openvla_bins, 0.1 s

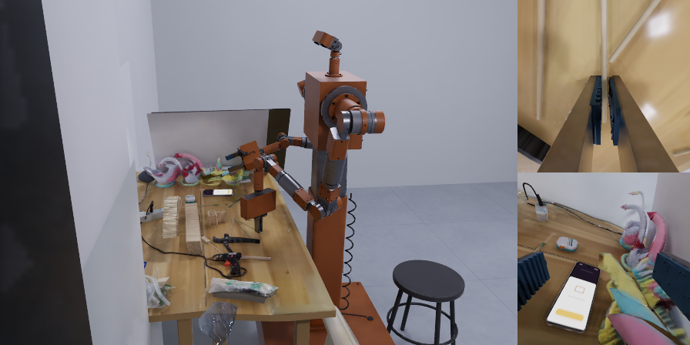R -143 -44 2298, -94 34 4, -19 -61 77, 88. L -1 235 1946, 0 94 34, 75 -23 63, 5. Camera 901, 0 -94 -34

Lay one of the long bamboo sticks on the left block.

128 128 128 128 128 128 255 128 128 128 128 128 128 1
